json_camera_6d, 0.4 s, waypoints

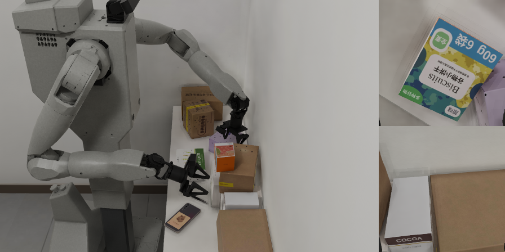R 62 221 1709, 93 35 12, -11 57 -82, 89. L 204 74 2159, -12 86 50, -61 -46 64, 89. Camera 1421, 0 -83 -56
{"right": {"position": [0.062, 0.221, 1.709], "rotation": [0.355, -0.746, -0.564, -0.110, 0.566, -0.817], "gripper": 0.089}, "left": {"position": [0.204, 0.074, 2.159], "rotation": [-0.782, 0.230, -0.579, -0.611, -0.465, 0.641], "gripper": 0.089}}

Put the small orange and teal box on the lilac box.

{"right": {"position": [0.062, 0.221, 1.709], "rotation": [0.355, -0.746, -0.564, -0.110, 0.566, -0.817], "gripper": 0.089}, "left": {"position": [0.218, 0.073, 2.160], "rotation": [-0.938, 0.121, -0.326, -0.337, -0.549, 0.765], "gripper": 0.090}}
